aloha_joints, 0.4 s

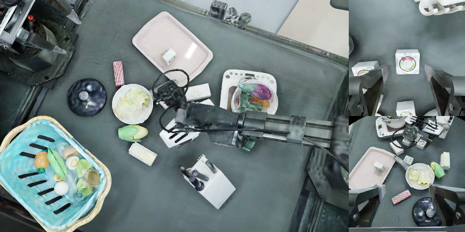R joints 2 -65 49 -1 59 3, -6 -268 256, -1 72 -70, 100 1 0, 65. L joints 8 25 5 -1 59 39, 59 32 28, -1 -2 -100, 84 -54 0, 58. Camera 153 38 757, -16 -8 -98, -37 93 -1
[0.133, 0.444, 0.081, -0.010, 1.025, 0.689, 0.89, 0.032, -1.128, 0.857, -0.022, 1.022, 0.048, 1.00]

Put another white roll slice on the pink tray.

[0.139, 0.453, 0.078, -0.011, 1.030, 0.688, 0.90, 0.032, -1.128, 0.857, -0.022, 1.022, 0.048, 1.00]
